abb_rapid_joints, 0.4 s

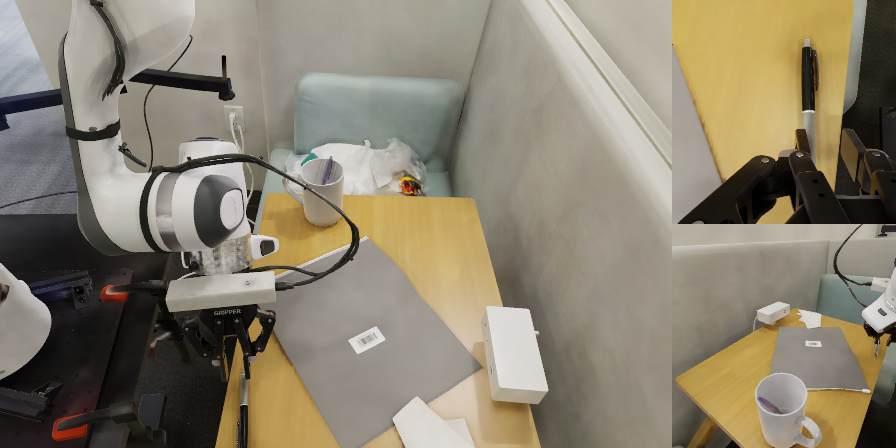R joints 54 34 -42 -154 -63 168 -14, 310 -26 53, 2 -52 -85, -100 -5 1, 30. Camera 435 -380 713, 5 70 -71, 100 -8 0
MoveAbsJ [54.0,34.0,-42.0,-154.2,-62.7,168.4,-14.3], vmax, fine, tool0;
g_MoveTo 30.0;

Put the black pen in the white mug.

MoveAbsJ [54.7,35.5,-42.4,-153.5,-63.8,169.1,-12.8], vmax, fine, tool0;
g_MoveTo 29.7;
